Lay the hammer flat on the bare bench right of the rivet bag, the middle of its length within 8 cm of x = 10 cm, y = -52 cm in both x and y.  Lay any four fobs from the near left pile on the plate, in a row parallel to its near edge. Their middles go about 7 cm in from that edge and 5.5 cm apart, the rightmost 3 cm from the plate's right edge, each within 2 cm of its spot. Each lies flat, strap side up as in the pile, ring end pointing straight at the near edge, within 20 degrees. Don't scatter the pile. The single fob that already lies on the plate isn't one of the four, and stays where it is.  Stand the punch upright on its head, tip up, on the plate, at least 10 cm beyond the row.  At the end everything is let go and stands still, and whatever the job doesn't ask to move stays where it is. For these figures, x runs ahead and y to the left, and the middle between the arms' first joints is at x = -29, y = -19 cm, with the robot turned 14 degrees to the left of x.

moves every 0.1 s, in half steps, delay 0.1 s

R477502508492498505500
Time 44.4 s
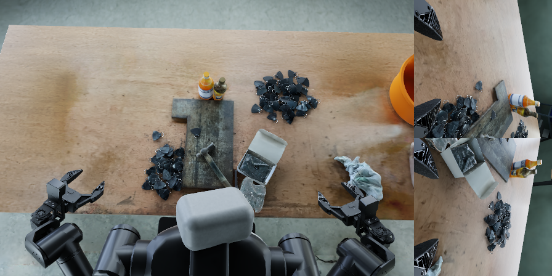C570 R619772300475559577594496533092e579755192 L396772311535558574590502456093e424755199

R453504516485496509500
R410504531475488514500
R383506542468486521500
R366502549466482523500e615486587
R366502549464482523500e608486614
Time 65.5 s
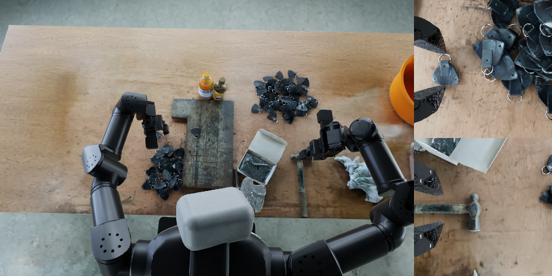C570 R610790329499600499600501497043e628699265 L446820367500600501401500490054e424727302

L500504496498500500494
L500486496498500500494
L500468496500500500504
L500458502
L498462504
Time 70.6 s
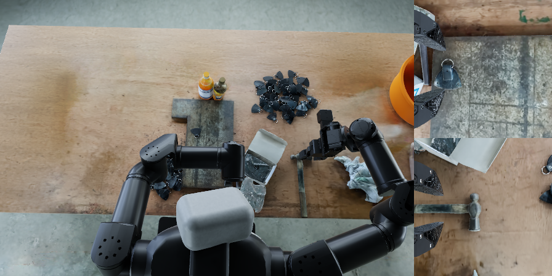C570 R610790329499600499600501497043e628699265 L526814317501600498504502600064e459724306

L457440520502498500500
L414462527504494500494
L384482532504492500494
L366496529500492502488e376452510
L368494527500492500488e380434504
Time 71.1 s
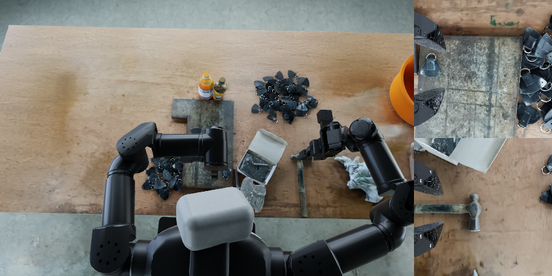C570 R610790329499600499600501497043e628699265 L508804322501600499500501600059e443713310

L358496536504492504488
L358498528502492504488
L363500523500492502488
L363502523500492500489e396446460
L363504521500492500493e404448454
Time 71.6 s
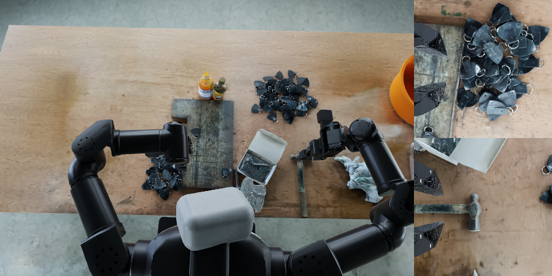C570 R610790329499600499600501497043e628699265 L476803329501600500493500600041e415701306

L357506522500492502500
L365506519498492502500
L373506516498492502500
L407526512500494502500
L436548505
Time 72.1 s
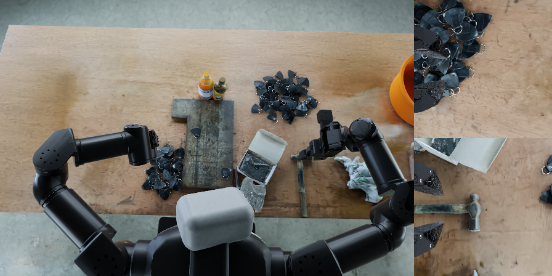C570 R610790329499600499600501497043e628699265 L444805335501600500488500599036e396693295

L470552496
L486546495
L498526498
L498510498
hold
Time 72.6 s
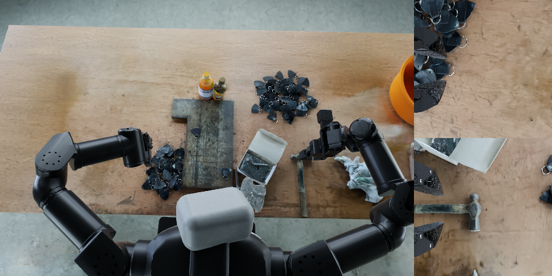C570 R610790329499600499600501497043e628699265 L439814336500600500487500599036e394697293

hold
L498514500
L498526500500502500500
L498530498
L498526498
L498516498500500500494
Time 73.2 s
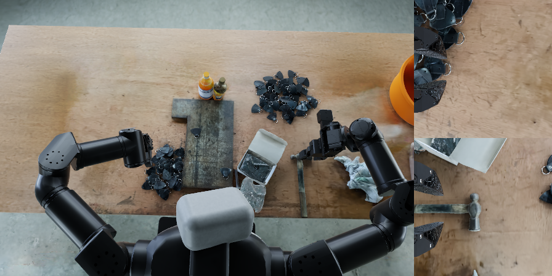C570 R610790329499600499600501497043e628699265 L439818336501600500487500599036e395699294

L498506498500500500494
L500502500500500500488
L500502500500500500488
L500502500500500500488
L500500498500500500488
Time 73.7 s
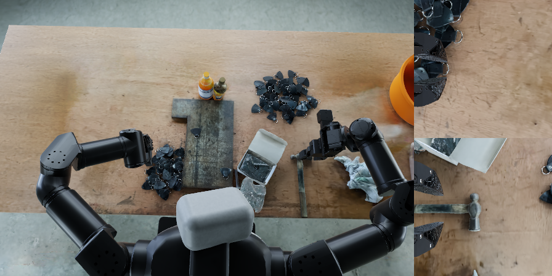C570 R610790329499600499600501497043e628699265 L438819336500600500487500599023e396699294

L500500496498500500488
L500502496498500500489
L500502498500500500494
L500502498500500500494
L484500495500500500494
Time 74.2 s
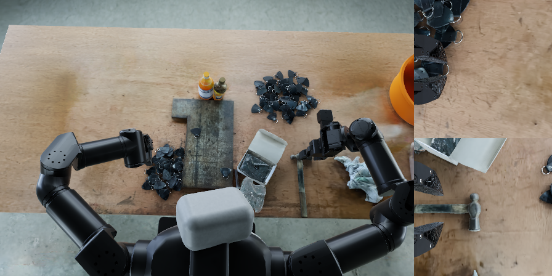C570 R610790329499600499600501497043e628699265 L438819336500600500487500599021e396699294

L469498490500500500504
L461488489
L465478491
L482462497
L494452500
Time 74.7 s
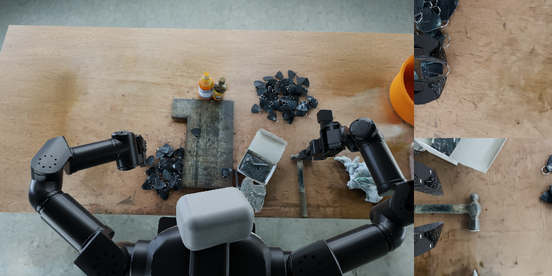C570 R610790329499600499600501497043e628699265 L432818334500600500487500599021e391698290

L502466504
L500486504
hold
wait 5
L506480500
L512458497
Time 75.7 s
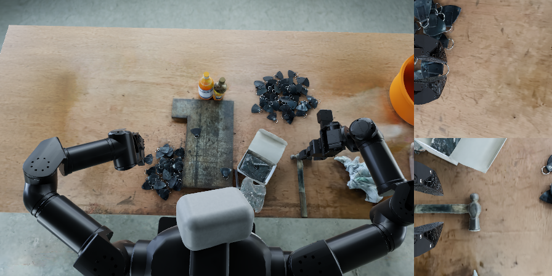C570 R610790329499600499600501497043e628699265 L431811334500600500487500599021e390695289

L548460492500480498500
L579472485502458498500
L613482481502448498500
L627488482502442498500
L637492479502436498500e568544551
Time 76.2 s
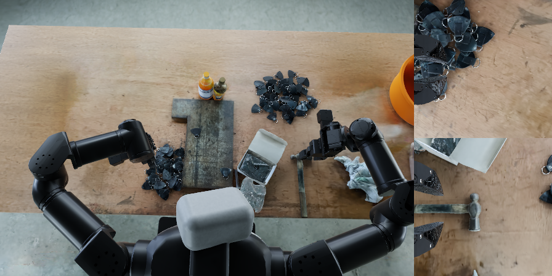C570 R610790329499600499600501497043e628699265 L446805329500600500459500591021e395698293

L646492472500428500500e566536547
L652494467498420502500e566538541
L654496463496414504500e563544533
L647504456494414504500e560556525
L634510451494424504500
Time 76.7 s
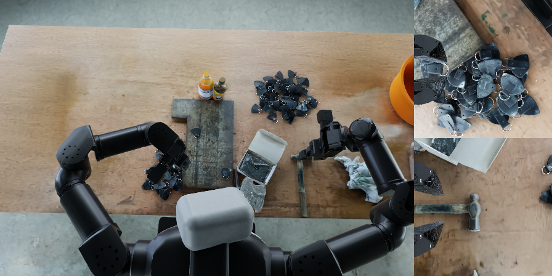C570 R610790329499600499600501497043e628699265 L479803324502600503416500555021e408707302

L628508451496436500500
L627504459498440498500
L608514465498452498500
L586524469498462498500e562566495
L545540482498480500500e537556489
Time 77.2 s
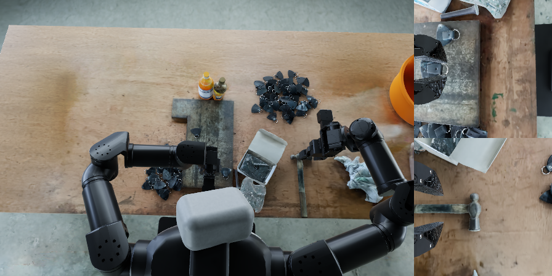C570 R610790329499600499600501497043e628699265 L508806316500600502400500502021e423720305

L521552488498494498500
L504544500
L498532496
L500516498498500500514
L500506500498500500514
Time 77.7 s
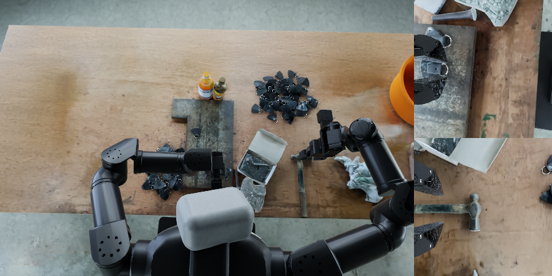C570 R610790329499600499600501497043e628699265 L512815315501600501400501497022e428728303

L502502500500500500511
L502500500500500500505
hold
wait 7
L498478500
L498454500
